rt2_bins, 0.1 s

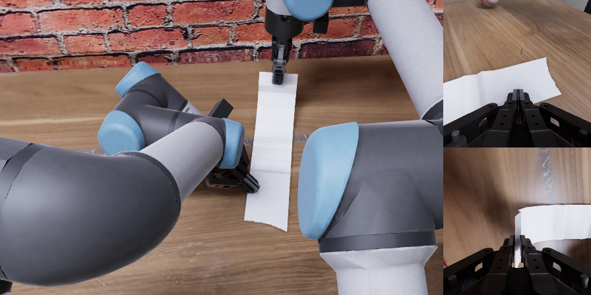R 851 -148 100, -10 3 -99, -96 25 10, 8. L 637 -58 22, -42 -67 -61, -84 54 -1, 1. Camera 93 60 799, 63 -8 -77, -12 -99 0

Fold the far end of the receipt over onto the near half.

0 129 128 128 127 127 128 255 128 128 128 128 128 128 255
